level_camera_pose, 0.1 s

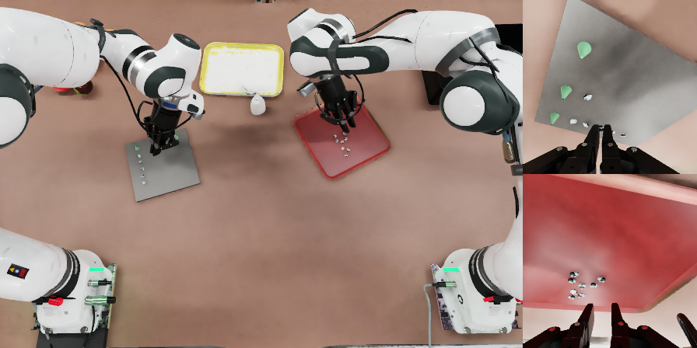R 249 993 525, 47 70 -53, 75 0 66, 22. L -326 985 445, -40 82 -41, 72 1 -69, 8. Camera 1045, -1 94 35, 100 1 0
R562748381547570447575500566022 L418746361460582459572501431008

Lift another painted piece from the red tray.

R562754381546570446575501566022 L418751361460582459572500431000
